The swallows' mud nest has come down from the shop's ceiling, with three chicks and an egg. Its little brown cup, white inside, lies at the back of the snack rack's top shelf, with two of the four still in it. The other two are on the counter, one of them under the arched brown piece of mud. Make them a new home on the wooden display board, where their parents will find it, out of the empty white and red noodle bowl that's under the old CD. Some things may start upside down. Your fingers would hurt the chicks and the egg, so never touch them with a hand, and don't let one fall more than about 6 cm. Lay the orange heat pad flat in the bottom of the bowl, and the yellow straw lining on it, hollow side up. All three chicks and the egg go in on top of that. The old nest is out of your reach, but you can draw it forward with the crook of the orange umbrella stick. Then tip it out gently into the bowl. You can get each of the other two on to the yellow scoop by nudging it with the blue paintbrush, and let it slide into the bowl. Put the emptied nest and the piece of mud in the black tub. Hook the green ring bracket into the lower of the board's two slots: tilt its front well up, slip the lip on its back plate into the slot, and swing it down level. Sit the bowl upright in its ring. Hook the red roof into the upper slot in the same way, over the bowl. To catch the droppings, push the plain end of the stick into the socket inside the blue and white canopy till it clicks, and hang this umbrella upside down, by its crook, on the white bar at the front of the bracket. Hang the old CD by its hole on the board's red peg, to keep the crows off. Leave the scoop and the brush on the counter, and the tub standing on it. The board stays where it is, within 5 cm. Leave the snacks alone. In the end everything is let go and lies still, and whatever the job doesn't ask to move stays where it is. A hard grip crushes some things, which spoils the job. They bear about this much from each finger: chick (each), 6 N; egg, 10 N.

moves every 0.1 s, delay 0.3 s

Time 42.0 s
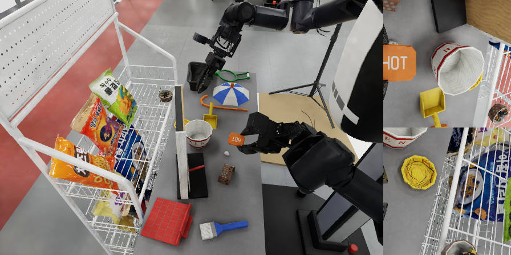C546 R506660463453582468478524594024e611597501 L540658396455570556533455583044e627630310

L471493530496506499490
L479494521497504499490e455493505
L477496519494503499490e451488505
L474504518488504499490
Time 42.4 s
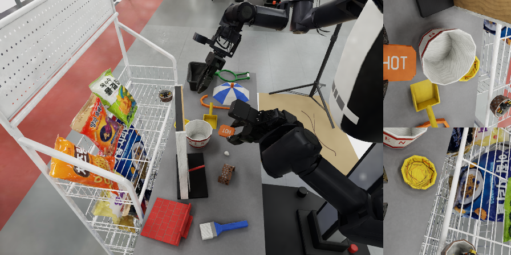C546 R506660463453582468478524594024e611597501 L532659404462574555538459583044e609631315

L470500523488504499490
L470501522486502499490e445475527
L471504517484501499490e448470524
L479501511488501500490
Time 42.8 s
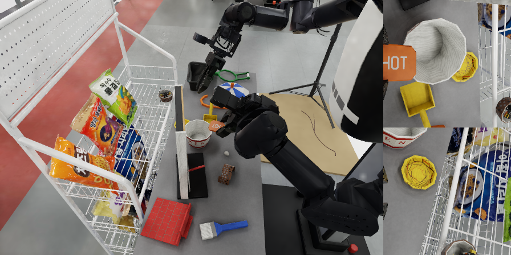C546 R506660463453582468478524594024e611597501 L523660412467582546541468586044e590626321

L482500509491500500490
L483504507490499499490e473477515
L484502508490500500490e472474513
L485500504491501501490
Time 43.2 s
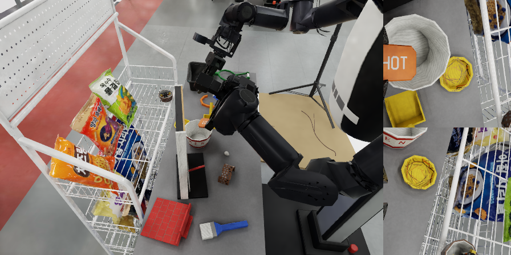C546 R506660463453582468478524594024e611597501 L515663416469590531540483590044e574617330

L490499503495500501490
L493499504496500500490
L493501503496500500490e484482503
L492500504496500500490e482479502
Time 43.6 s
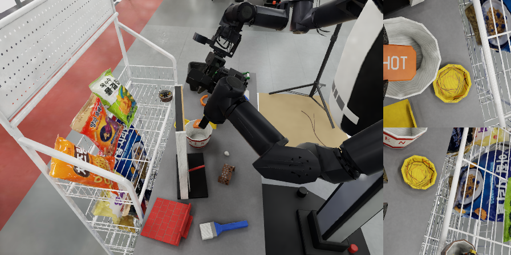C546 R506660463453582468478524594024e611597501 L510664418471593521540492591044e566609335

L489500500494500502490
L490501501495499501490
L494499504e489484505
L496498502e491488499
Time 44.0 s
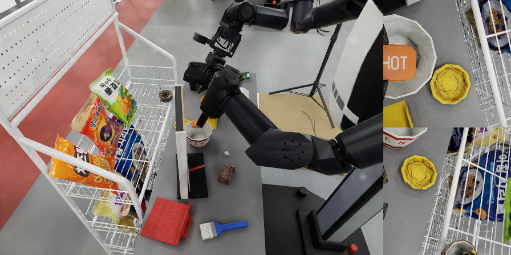C546 R506660463453582468478524594024e611597501 L508666419472595515540498592044e562604338

L495497497
L497498498
L498498499
L498498500
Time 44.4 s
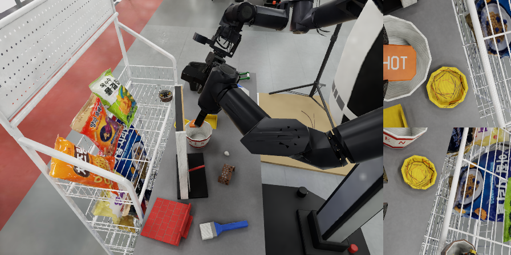C546 R506660463453582468478524594024e611597501 L507666420472595513540499592044e559600339

L498499500
hold
hold
hold
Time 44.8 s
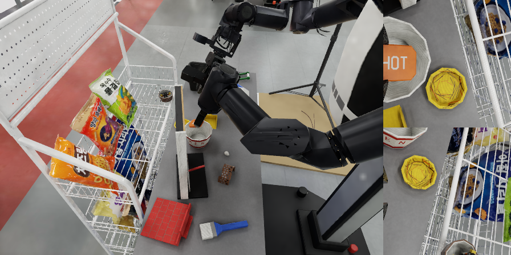C546 R506660463453582468478524594024e611597501 L506665420471595513540499592044e559600339

L499509499
L499519498
L501524497
L503523498e497496499
L502519499e496494500
L499511497
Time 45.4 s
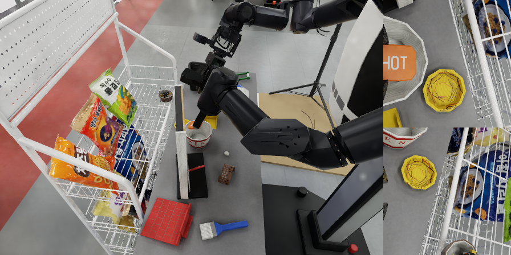C546 R506660463453582468478524594024e611597501 L506671420471595513540500592044e559600339

L499509498
L500509500
L501509500
L502509501e497495502
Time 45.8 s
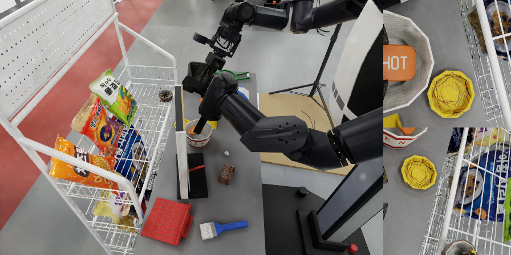C546 R506660463453582468478524594024e611597501 L506676419471595513540500592044e559599338

L503509502e497495502
L500508499
L499506498
L500503500499500500514
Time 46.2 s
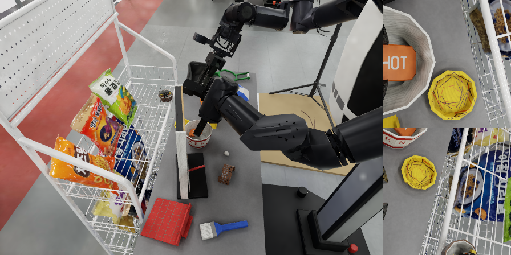C546 R506660463453582468478524594024e611597501 L506679420471595513540499592044e559599339

L501501501499501500508
L501500502500501500507
hold
hold
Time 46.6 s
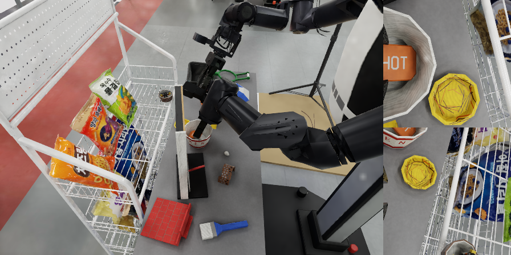C546 R506660463453582468478524594024e611597501 L506681419471595512540500592049e558599339

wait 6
R494508495499502499500 L501488500
R487517490498502498500 L501475500
R483525484497502498500 L502471489501497502500
R481526485497503498500 L503474478501495504500
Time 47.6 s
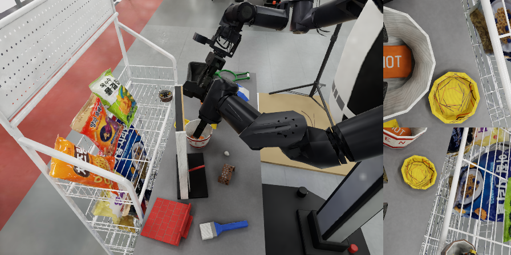C546 R506660463453582468479525595024e609598500 L507680419472595512540500591050e558599337

R483524486498503497500 L507484475500496504500
R486518489498502498500 L511492473501496505500e504506463
R488514491 L513498468501494506500e508507457
R490514493499501499500 L515503460499494506500
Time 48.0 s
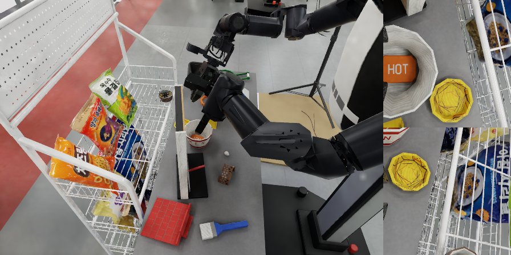C546 R499670457454583467483529594024e603602494 L508669414466594511536502593050e559600328

R494509493 L512503475500496504500
R497503497 L511503475500496504484
L512501469500494506484
L515502461500493506487
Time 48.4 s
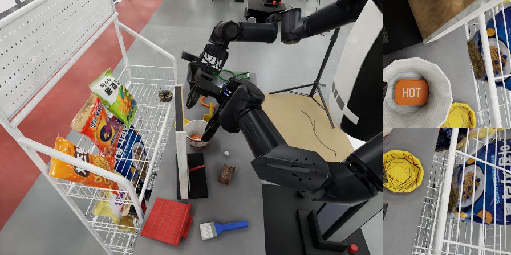C546 R495675454455583466485530594024e599603490 L513668402458590510529503596050e563604314

L512503475500496503494e510499474
L510503475500496504500e510497475
L511501469500495506500
L515505462500494506500
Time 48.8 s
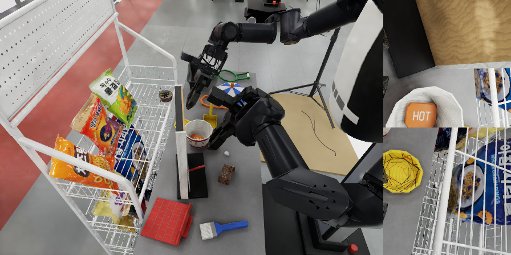C546 R495675454455583466485530594024e599603490 L517668391451587507521504598035e569606303

L513506474500496504500
L513507474500496504500
L513505469500495505500
L517509462500494505500
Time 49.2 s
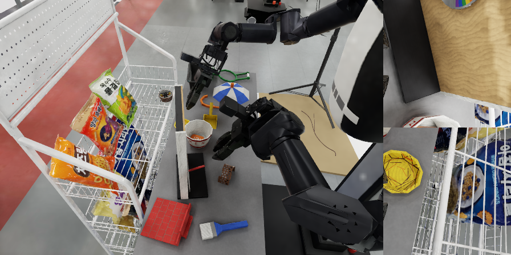C546 R495675454455582466485530594024e599603490 L521668380443582504514505599035e576606293

L513507476500496503500
L514509475500496503500
L512507470500494506500
L518512462499494505500
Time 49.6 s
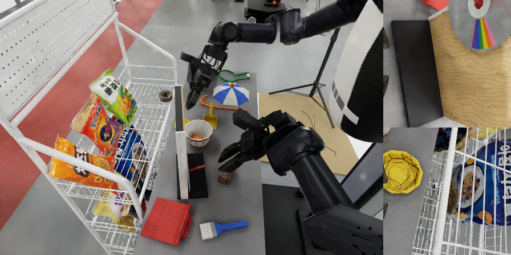C546 R495675454455582466485530594024e599603490 L525670369437577501507505600035e584606285

L514510476500497503500
L513510475500496503500
L513510470500494505500
L518514464499494505500e531499484
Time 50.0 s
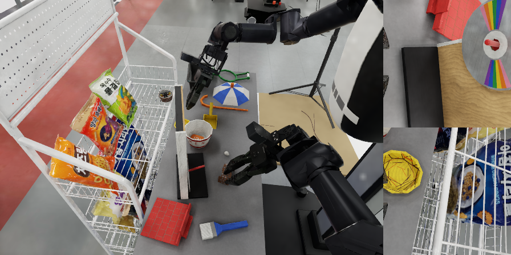C546 R495675454455582466485530594024e599603489 L529672358431572497499504600035e592606278

L514512475499496503500e525501489
L513512473500495503500
L510509472501495505500
L513512470499495504500
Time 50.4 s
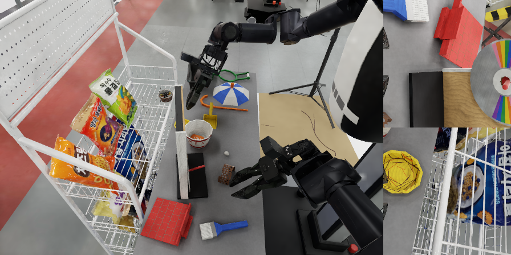C546 R495675454455582466485530594024e599603489 L534675348426567492492503600035e600605274

L512510476499496503500
L509507484
L507506486499498501500e514499496
L505505487e515500497
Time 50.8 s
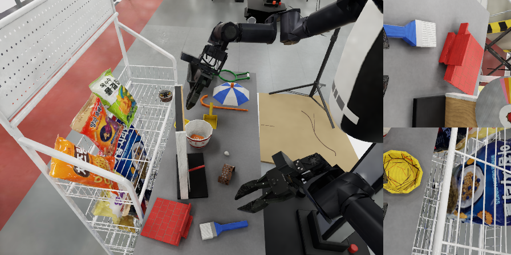C546 R495675454455582466485530594024e599603490 L537677339422561488485501599035e606604271

L506505487500498501500
L504503489500498502500
L503503490
L503503490499499501500
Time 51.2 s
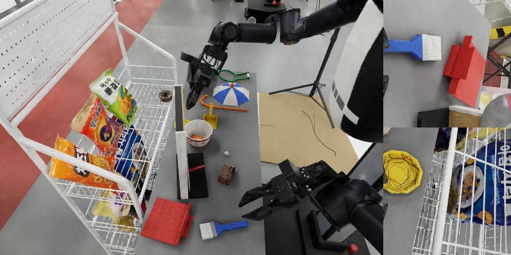C546 R495675454455582466485530594024e599603490 L539679335421559486483500599035e610604270

L503503490500498501500
L504504491
L503503494
L501501496e506501500
